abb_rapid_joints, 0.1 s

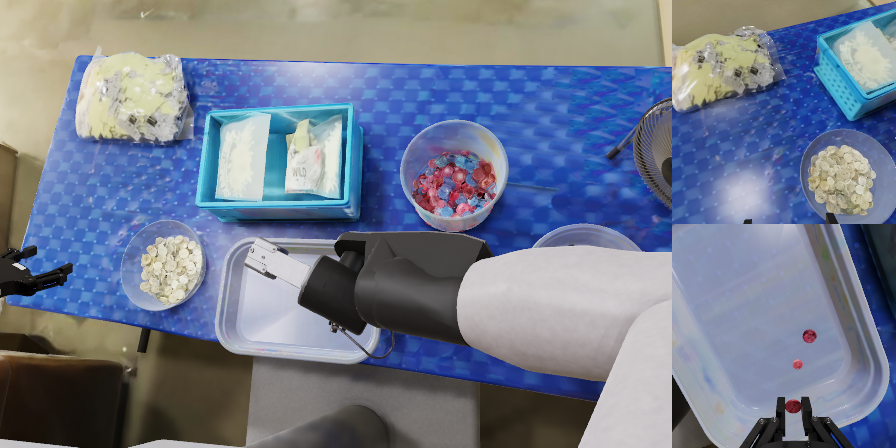R joints 41 27 -105 -89 67 47 -23, 228 -43 77, 6 12 -99, 90 -44 0, 14. L joints 31 17 -34 -94 14 19 -57, 265 430 177, 53 -21 -82, -38 -93 -1, 70. Camera 150 -197 869, 24 22 -94, 6 -97 -22
T_ROB_R: MoveAbsJ [41.4,27.3,-104.8,-88.6,66.9,46.8,-22.9], vmax, fine, tool0;
T_ROB_R: g_MoveTo 14.2;
T_ROB_L: MoveAbsJ [31.0,17.4,-34.3,-94.4,14.0,19.3,-57.4], vmax, fine, tool0;
T_ROB_L: g_MoveTo 70.4;

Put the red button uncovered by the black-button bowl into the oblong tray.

T_ROB_R: MoveAbsJ [40.3,24.2,-106.3,-84.0,65.0,44.3,-20.8], vmax, fine, tool0;
T_ROB_R: g_MoveTo 0.0;
